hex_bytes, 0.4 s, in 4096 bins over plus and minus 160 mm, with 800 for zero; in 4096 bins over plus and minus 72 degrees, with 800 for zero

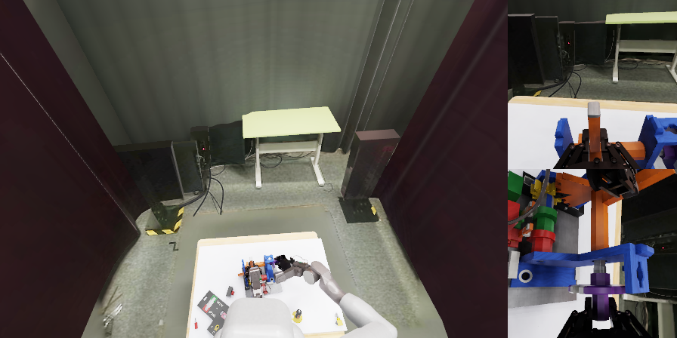R 85 1270 531, -62 62 49, -14 -69 71, 20. L -53 1218 496, -18 26 95, 98 0 18, 14. Camera 1386, -2 71 71, 100 3 0

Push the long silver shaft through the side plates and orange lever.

7FB7F47FF800800800FFF8047FC7FD7FF8007F8971
